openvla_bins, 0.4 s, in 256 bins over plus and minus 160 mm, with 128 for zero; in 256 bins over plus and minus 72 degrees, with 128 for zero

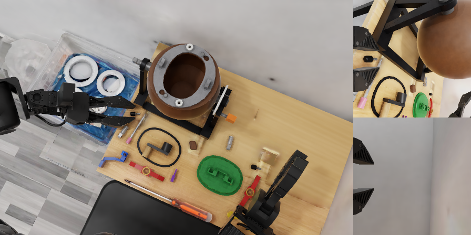R 272 92 681, 46 -83 -32, 35 -15 92, 44. L -134 -13 891, 91 7 42, 3 97 -22, 29. Camera 884, 0 -23 -97

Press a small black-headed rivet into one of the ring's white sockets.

128 128 128 128 128 128 105 128 128 128 128 128 129 0
